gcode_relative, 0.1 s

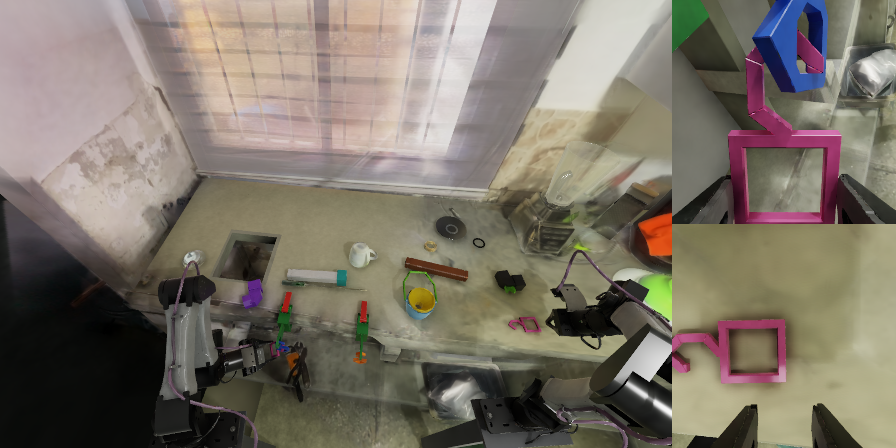R 202 -556 75, 34 -1 -94, -4 -100 0, 24. L 217 265 -103, 33 -87 -37, -93 -22 -29, 44. Camera -79 64 875, 64 -3 -77, -4 -100 0

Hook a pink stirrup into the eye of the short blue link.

T1 G91 G1 X0.0 Y0.0 Z0.0 A0.0 B0.0 C0.0 S24.1
T2 G91 G1 X-0.2 Y0.0 Z0.3 A0.1 B-0.1 C-0.2 S33.1
